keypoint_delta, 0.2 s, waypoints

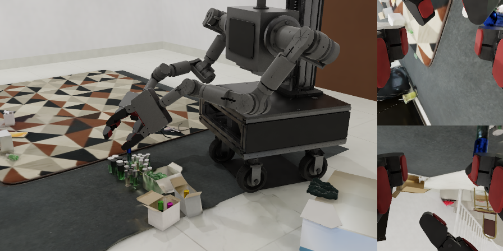R -339 753 1887, -37 49 -79, 93 10 -37, 106. L -328 714 1840, -72 61 33, 52 79 -32, 106. Camera 947, 0 34 94, 100 0 0

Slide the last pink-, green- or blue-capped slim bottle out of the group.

R496501489501500499501498498 L497501488499495507503501501
